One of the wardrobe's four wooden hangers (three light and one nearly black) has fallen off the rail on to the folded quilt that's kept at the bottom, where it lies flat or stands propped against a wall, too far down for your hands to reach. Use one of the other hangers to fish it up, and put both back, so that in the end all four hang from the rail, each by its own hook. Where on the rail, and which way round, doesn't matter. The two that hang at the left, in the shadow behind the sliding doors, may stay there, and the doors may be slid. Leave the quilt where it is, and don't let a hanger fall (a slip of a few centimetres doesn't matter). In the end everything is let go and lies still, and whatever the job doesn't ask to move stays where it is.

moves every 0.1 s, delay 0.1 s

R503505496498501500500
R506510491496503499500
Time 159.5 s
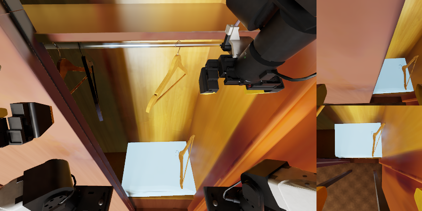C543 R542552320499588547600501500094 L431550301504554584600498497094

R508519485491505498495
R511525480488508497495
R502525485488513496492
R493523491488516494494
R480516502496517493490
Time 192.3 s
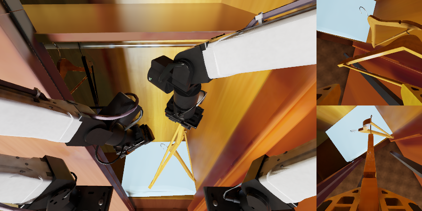C543 R520587323510595530584508446012 L485609317535587535585455527064

R507503499 L505538485482490492500
R505506500 L503539483481489491500
R504508500 L506540486482489489500
R504508501 L502533485484491492500
R504508501 L499535482483491493500
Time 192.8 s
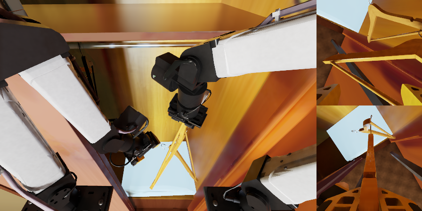C543 R521586322509595531585509448012 L491624317543586526574450544064

R504508501 L504535487485490490500
R502507501 L500531486485492493500
R500505501 L499533485483492494500
R499505501 L506531494486492491500
R499504501 L505530494486493492500
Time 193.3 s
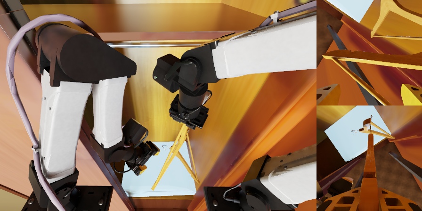C543 R522587322510595530585507447012 L492638315549585520564450558064

R500503500 L500518490488495495500
L500504492492498496500
L501499495495499496500
L500499496496499497500
L499499495496499498500
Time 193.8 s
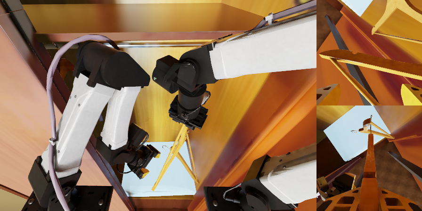C543 R522588322511595529585507447012 L493644315551585515560452564064

L499499495497499498500
L499500495497499499500
L499500496
L499500497
L498501498
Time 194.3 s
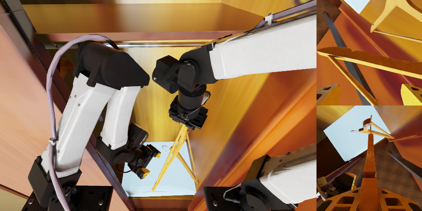C543 R522588322511595529585507447012 L494643314553584514558452566064

L498501499
L498501499
L499501499
L499501499
hold
hold
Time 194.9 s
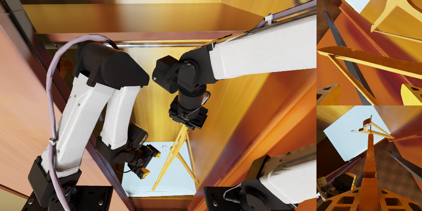C543 R522588322511595529585507447012 L494643314553584514558452567064

hold
L496504500499499499500
L492508500497497498500
L494520503493496495500
L501530506490496492500
L506528506491498492500
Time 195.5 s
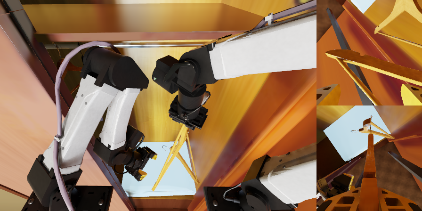C543 R522588322511595529585507447012 L490649314553584511554457572064

L514519519493500491500
L518513529493501490500
L519513536493501490500
L522509538494503491500
L523506536494504491500
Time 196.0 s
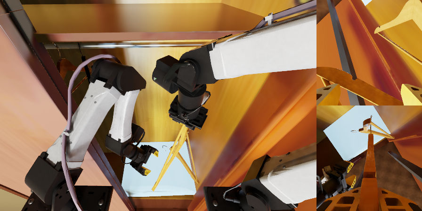C543 R522588322511595529585507447012 L493659323559581501547465581064

L525503537495504491500
L525503537494504491500
L526503537492504492500
L525502535493504492500
L526499537493504491500
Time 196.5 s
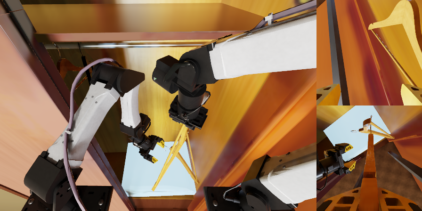C543 R522588322511595529585507447012 L502663338563577489547474585064

L525498538492504491500
L522497534493504491500
L523495535493504491500
L524494535492504491500
L520495528496503492500
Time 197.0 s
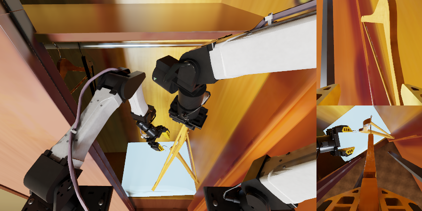C543 R522588322511595529585507447012 L510664352567570475547485587064

L522495522495503491500
L525497515490504493500
L533506506491504493493
L537510497496505492493
L533508489497504494500
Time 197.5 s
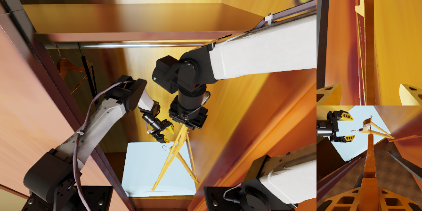C543 R522588322511595529585507447012 L518665361570563466548492587059

L530508485496503496500
L526507489497501497500
L522507492499500497500
L520506494
L516504494
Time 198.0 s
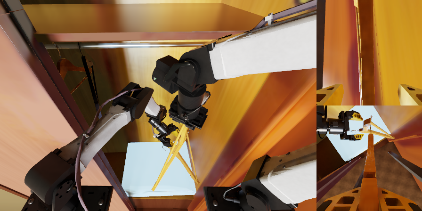C543 R522588322511595529585507447012 L526670357571560463551493586057

L514504493
L514504495
L515503495
L516503495
L516503494
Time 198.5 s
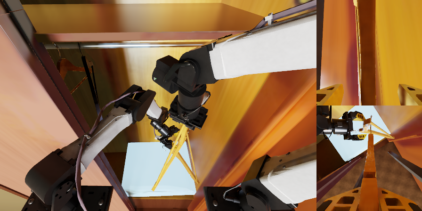C543 R522588322511595529585507447012 L528672355571560463550494586057

L514502495
L512501496
L510499498
L510499499
L509498499500502497500
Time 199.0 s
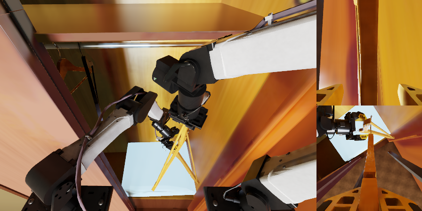C543 R522588322511595529585507447012 L530673354571560463550495587057

L509498498500502497500
L507498497
L504499496
L502500498
hold
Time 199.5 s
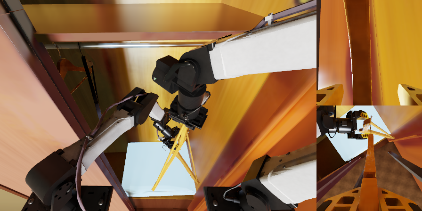C543 R522588322511595529585507447012 L532673354572558462551493586057

hold
hold
hold
L499500500501500501460
L499501500500500501460
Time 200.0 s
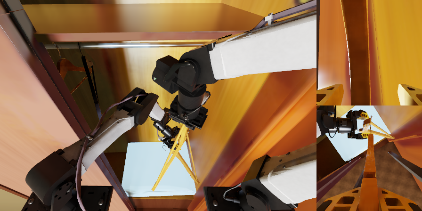C543 R522588322511595529585507447012 L533673354572558462551493586046

L499501499500500501465
L500501500501500500482
L499501500501500500489
L499501499500500501489
L499501499500500501489
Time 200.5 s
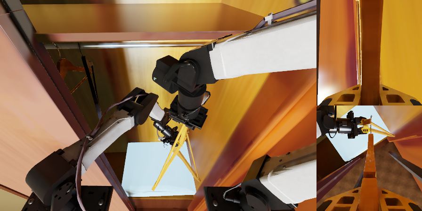C543 R522588323511595529585507447012 L533673354572558462551493586012

R502504502
R504508505
R506512506
R506515505
R506518503499499498490 L501498499
R506521501 L501498500
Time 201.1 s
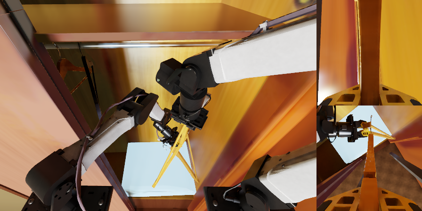C543 R523591325510595530584508446012 L532673354571559462551494586012

R507525498 L501497500
R508528496 L501497501
R508531494498499498490 L501497500
R507533493498499498490 L501497501
R506534493498499498490 L501497501
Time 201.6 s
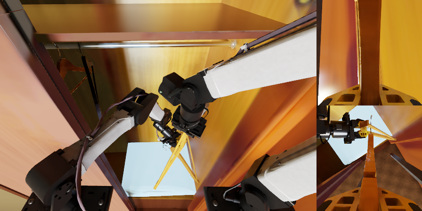C543 R525602325510595531584509446012 L532674354571559462551494586012

R505533493498499498490 L502497501
R505524494498499498490 L502497501
R503520494498499498490 L502497501
R500518495 L501498501
R499519495 L501498501
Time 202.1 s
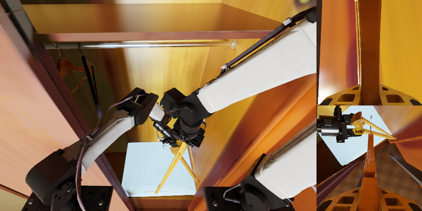C543 R526613324511595530584508446012 L532673353571559462551494586012

R500517494 L501498502
R499513494 L501498502
R498510494 L501498502
R498509495 L501499502
R498510494 L501499502
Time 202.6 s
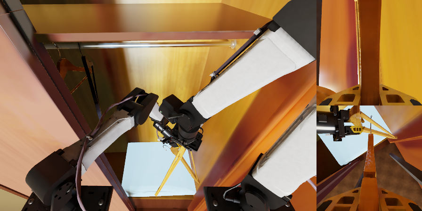C543 R525618323511595530584507446012 L532673353571558462551494586012

R498511494 L501499502
R499510494 L501499502
R500507495 L501499502
R500504496 L501499502
R500502497 L501499502
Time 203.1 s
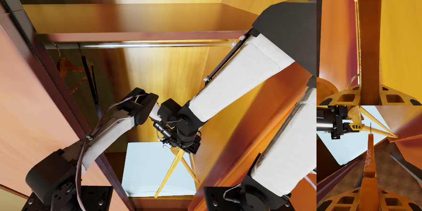C543 R524621322511595530584507446012 L532673353571558462551494586012

R500502497 L501499502
R500502497 L501499502
R500502497
R500502497
R501501498
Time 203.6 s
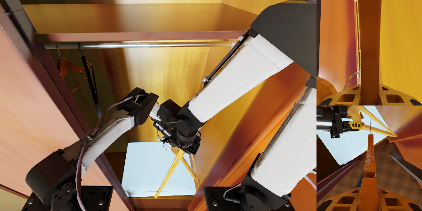C543 R524621322511595529584507446012 L532673354572558462551493586012

hold
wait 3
R495503495
R489505490
R486503479
R486498473
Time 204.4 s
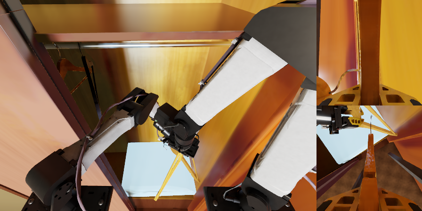C543 R522622319512595530585506448012 L532673354572558462551493586012

R500487474500504499490
R514478478500505499490
R523470487501505501490 L498499498502500501490
R524469492502503501490 L496498497505501503490
R519478496 L495497496504501504490
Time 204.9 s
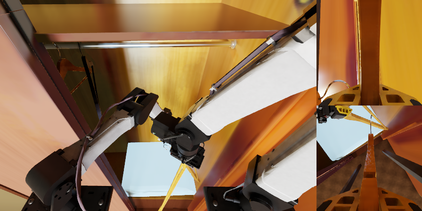C543 R525616308515595527585501447012 L532674353572559462551493586012

R518484497 L492491500510502506490
R519487495500501500490 L489485505517502508490
R515490496 L484481506523503511490
R507494500 L480481506526503514490
R502497502 L475484503526503516490
